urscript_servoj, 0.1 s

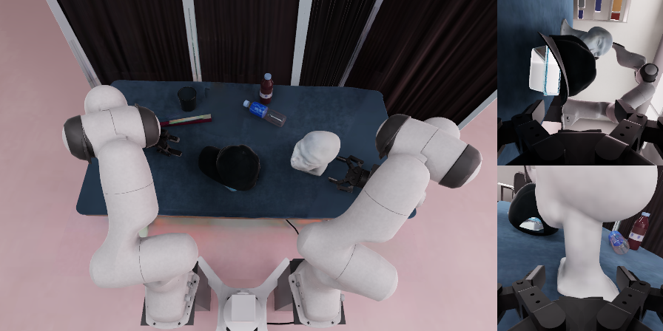R joints -32 39 -16 -129 74 84 131, 412 -359 64, 46 88 -12, 87 -42 24, 85. L joints 10 48 19 -100 -58 62 22, 466 259 127, -28 -96 -7, 4 -8 100, 85. Camera -149 14 1092, 49 -2 -87, 0 -100 3
servoj([-0.5633, 0.6769, -0.2718, -2.2559, 1.2965, 1.4720, 2.2817]) # right
rq_move(0) # right
servoj([0.1825, 0.8304, 0.3345, -1.7471, -1.0157, 1.0899, 0.3801]) # left
rq_move(1) # left

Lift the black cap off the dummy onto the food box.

halt
